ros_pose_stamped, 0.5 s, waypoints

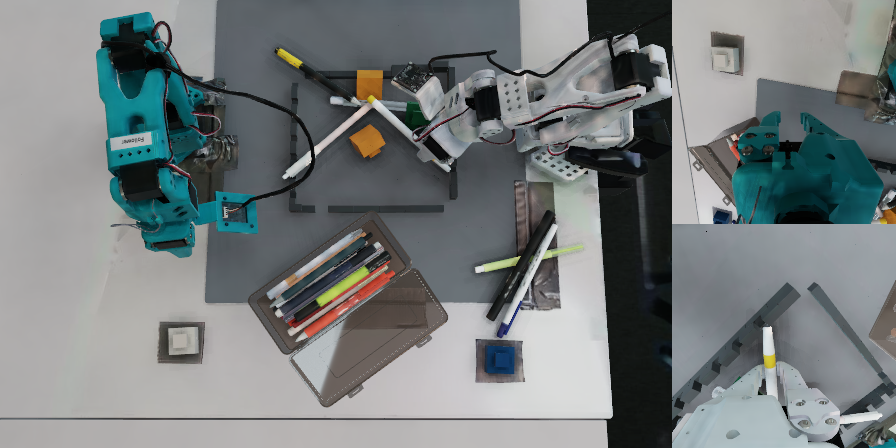R -32 -70 30, -5 33 -94, -76 60 25, 8. L -169 188 113, -16 -1 -99, 97 18 -16, 18. Camera -255 -14 863, 15 5 -99, 6 -100 -4
right_pose: {position: {x: -0.0316, y: -0.0705, z: 0.0303}, orientation: {x: -0.414, y: 0.895, z: 0.161, w: 0.046}}
right_gripper: {position: 0.0084}
left_pose: {position: {x: -0.1686, y: 0.1880, z: 0.1129}, orientation: {x: -0.638, y: -0.766, z: 0.056, w: 0.057}}
left_gripper: {position: 0.0180}

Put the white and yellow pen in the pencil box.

right_pose: {position: {x: -0.0323, y: -0.0702, z: 0.0569}, orientation: {x: -0.415, y: 0.895, z: 0.156, w: 0.046}}
right_gripper: {position: 0.0000}
left_pose: {position: {x: -0.1684, y: 0.1878, z: 0.1128}, orientation: {x: -0.638, y: -0.766, z: 0.056, w: 0.057}}
left_gripper: {position: 0.0187}
